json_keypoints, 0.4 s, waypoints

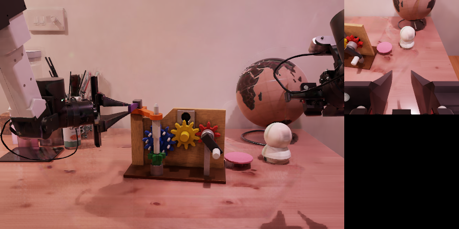R 245 -284 214, 82 1 -57, 1 -100 0, 31. L 416 108 183, 46 -89 0, 0 0 -100, 17. Camera -338 -16 350, 97 1 -23, 2 -100 0
{"right": {"points": [146.4, -284.5, 282.0, 244.8, -258.3, 213.6, 245.3, -309.2, 213.7]}, "left": {"points": [360.3, 214.1, 182.0, 416.1, 107.7, 164.2, 416.0, 107.9, 200.8]}}

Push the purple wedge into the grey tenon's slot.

{"right": {"points": [146.4, -284.7, 282.0, 244.3, -257.2, 213.1, 245.3, -308.8, 213.3]}, "left": {"points": [365.3, 211.9, 179.4, 422.7, 106.5, 169.9, 422.7, 106.6, 189.9]}}
